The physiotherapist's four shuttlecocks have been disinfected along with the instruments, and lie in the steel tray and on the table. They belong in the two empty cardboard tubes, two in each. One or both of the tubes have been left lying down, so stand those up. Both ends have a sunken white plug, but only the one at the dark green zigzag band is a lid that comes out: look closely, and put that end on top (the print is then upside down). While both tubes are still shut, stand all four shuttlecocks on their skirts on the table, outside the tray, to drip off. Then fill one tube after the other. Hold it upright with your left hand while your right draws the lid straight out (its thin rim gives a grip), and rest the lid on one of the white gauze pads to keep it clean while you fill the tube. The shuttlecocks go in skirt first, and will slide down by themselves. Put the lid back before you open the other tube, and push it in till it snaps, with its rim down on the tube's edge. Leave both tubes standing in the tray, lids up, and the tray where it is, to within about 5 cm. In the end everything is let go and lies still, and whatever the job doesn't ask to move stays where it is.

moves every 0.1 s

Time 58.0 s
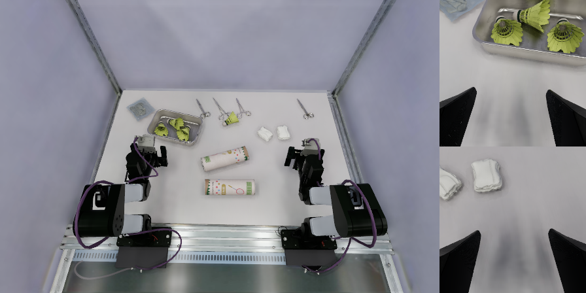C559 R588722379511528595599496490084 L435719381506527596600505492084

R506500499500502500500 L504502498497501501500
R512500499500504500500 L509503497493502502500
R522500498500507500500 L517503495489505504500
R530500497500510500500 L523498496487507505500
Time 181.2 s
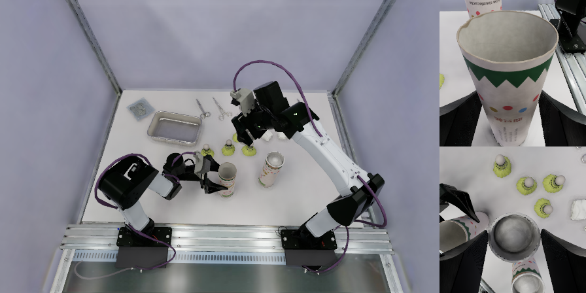C559 R524670370447573544564500577065 L512707340600500495495501400065

R518501537503506502500 L499503500
R512500530503504502500 L499503500
R512503531504504503500 L499503500
R510505534506505503500 L499503500
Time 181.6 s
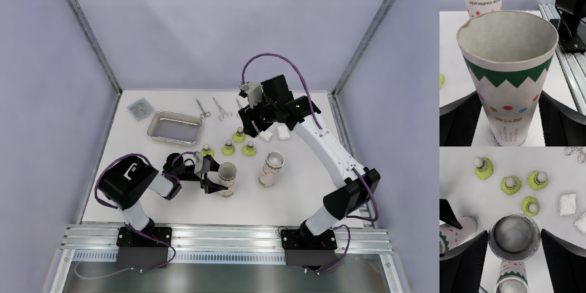C559 R530672379452573548571500571065 L512707340600500495495501400065

R513508540507507504500 L499503500
R510508535506505503500 L499503500
R511519532504506502500 L499503500
R512528530503506501500 L499503500
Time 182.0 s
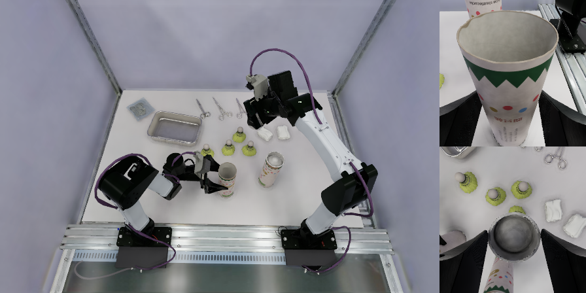C559 R535674389454570555576499565065 L512707340600500495495501400065

R515536532502508501500 L499503500
R512530527502507501500 L499503500
R512530528503508501500 L499503500
R513530528503508501500 L499503500
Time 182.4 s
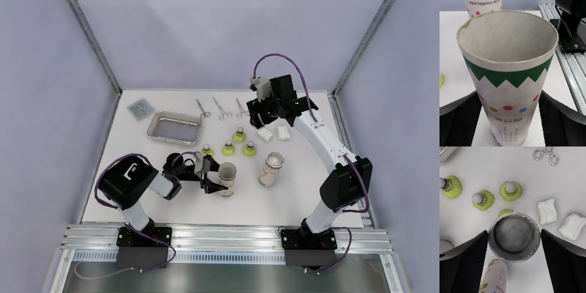C559 R539682395457570557580499560065 L512707340600500495495501400065

R516535530503510501500 L499503500
R515532526502509500500 L499503500
R515534526502509500500 L499503500
R515533526503509500500 L499503500
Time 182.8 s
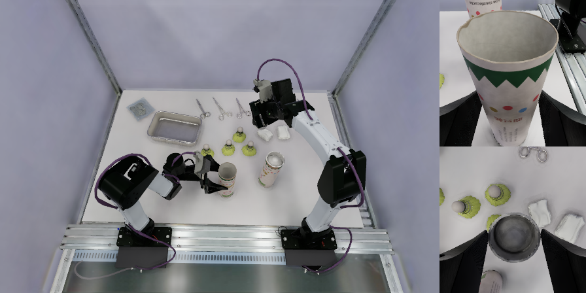C559 R543692402462571560584499554065 L512707340600500495495501400065

R518536529503510501500 L499503500
R516532524502509501500 L499503500
R516534523501509500500 L499503500
R516534523502509500500 L499503500
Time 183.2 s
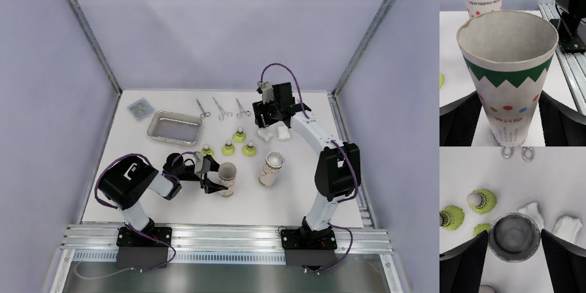C559 R548701408467571563589500546065 L512707340600500495495501400065

R518538525502509500500 L499503500
R516534519501508500500 L499503500
R515535518501507500500 L499503500
R512533517502505500500 L499503500
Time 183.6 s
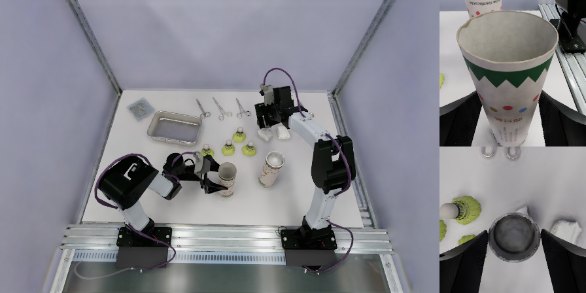C559 R552711414472572564592500540065 L512707340600500495495501400065

R509529515503504500500 L499503500
R508531508501503500500 L499503500
R507528501499502499500 L499503500
R505524498 L499503500
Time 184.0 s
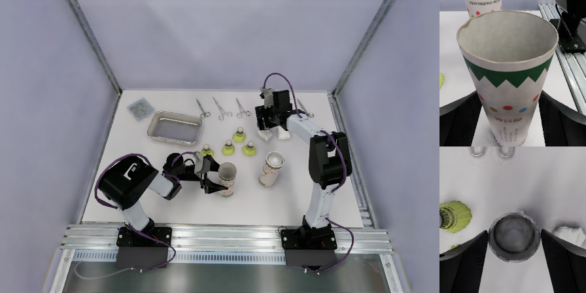C559 R553719417474572564593500538065 L512707340600500495495501400065

R504518498 L499503500
R504517497 L499503500
R504517498 L499503500
R504517499 L499503500
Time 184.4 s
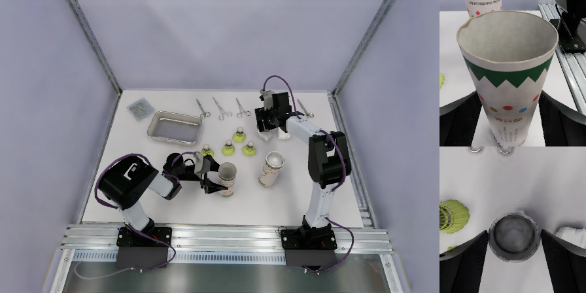C559 R553722417473572564593500538065 L512707340600500495495501400065

R504518499 L499503500
R504519497499501499500 L499503500
R504519496 L499503500
R504517496 L499503499
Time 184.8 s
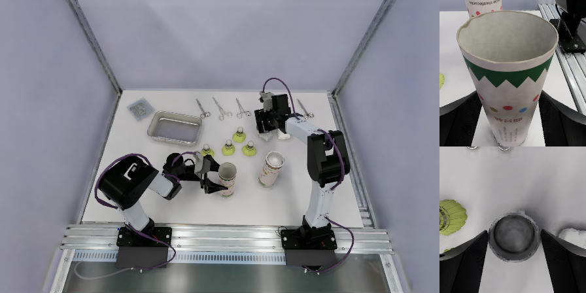C559 R553724417474572564593500538065 L512707340600500495495501400065

R505515496 L499503500
R504512497 L499503500
R504510497 L499503500
R504509497 L499503500
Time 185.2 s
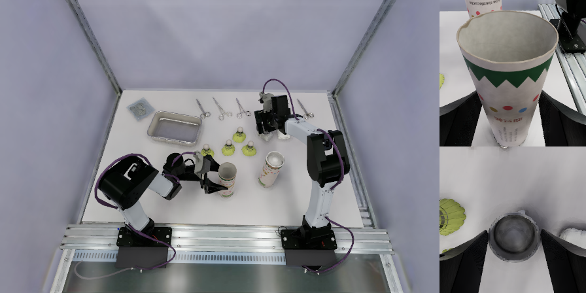C559 R553725417474572564593500538065 L512707340600500495495501400065

R504510497 L499503500
R504510497 L499503500
R504508497499501499520 L499503499
R503504499500501500519 L499503499
